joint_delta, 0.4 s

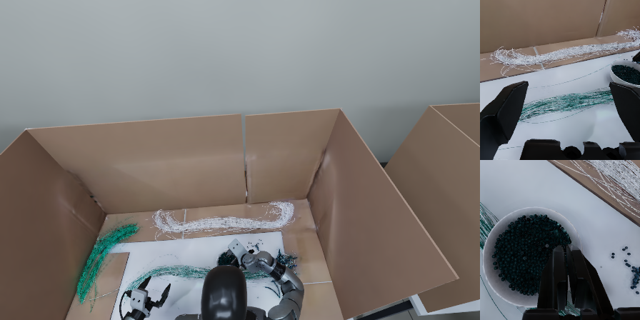R joints -53 -29 32 -17 76 71 -31, 289 0 76, 48 45 -76, 68 -73 -1, 2. L joints 11 19 78 -40 -23 49 -82, 156 288 179, 91 -33 -26, -33 -94 4, 82. Camera -67 -36 1089, 68 0 -73, -2 -100 -2

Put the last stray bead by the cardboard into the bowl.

R528485581462409447587498
